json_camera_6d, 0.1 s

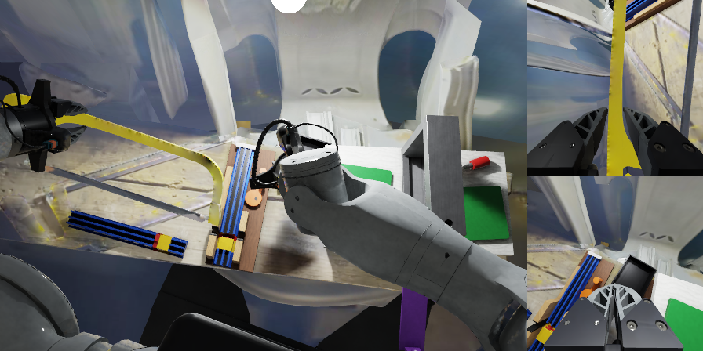R 41 -14 927, -11 -15 98, 97 -24 7, 0. L -321 -98 920, 39 -21 90, -20 93 30, 24. Camera 992, 0 -29 -96
{"right": {"position": [0.041, -0.014, 0.927], "rotation": [-0.224, -0.959, -0.176, 0.968, -0.239, 0.072], "gripper": 0.000}, "left": {"position": [-0.321, -0.098, 0.920], "rotation": [0.899, 0.293, -0.326, -0.195, 0.933, 0.301], "gripper": 0.024}}

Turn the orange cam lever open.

{"right": {"position": [0.013, -0.012, 0.938], "rotation": [-0.226, -0.958, -0.173, 0.967, -0.243, 0.079], "gripper": 0.000}, "left": {"position": [-0.331, -0.108, 0.931], "rotation": [0.910, 0.275, -0.311, -0.205, 0.949, 0.240], "gripper": 0.000}}
